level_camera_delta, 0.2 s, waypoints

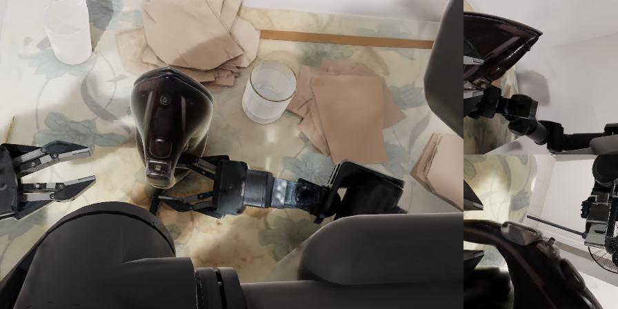R 17 694 248, -96 24 14, 6 -32 95, 45. L -96 568 215, 95 3 30, 29 20 -94, 30. Camera 782, 15 91 39, 99 -16 0

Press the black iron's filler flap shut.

R530490500500501500501 L484500502501499500516
